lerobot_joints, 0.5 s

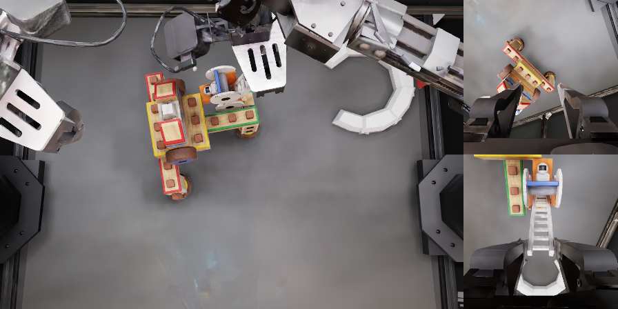R joints -25 29 -36 -1 98 -34, 213 -42 211, -1 0 -100, 98 19 -1, 30. L joints 23 -19 10 0 89 -36, 108 211 296, 6 -17 -98, 54 83 -11, 50. Camera 3 0 712, 14 0 -99, 0 -100 0
{"right_j1.pos": -24.9, "right_j2.pos": 29.1, "right_j3.pos": -36.1, "right_j4.pos": -1.2, "right_j5.pos": 97.9, "right_j6.pos": -34.1, "right_grip.pos": 54, "left_j1.pos": 23.2, "left_j2.pos": -19.2, "left_j3.pos": 10.0, "left_j4.pos": -0.3, "left_j5.pos": 88.9, "left_j6.pos": -35.9, "left_grip.pos": 89}

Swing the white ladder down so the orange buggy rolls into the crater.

{"right_j1.pos": -26.8, "right_j2.pos": 23.1, "right_j3.pos": -25.5, "right_j4.pos": -0.5, "right_j5.pos": 92.0, "right_j6.pos": -36.4, "right_grip.pos": 35, "left_j1.pos": 23.2, "left_j2.pos": -19.2, "left_j3.pos": 10.0, "left_j4.pos": -0.3, "left_j5.pos": 88.9, "left_j6.pos": -35.9, "left_grip.pos": 91}
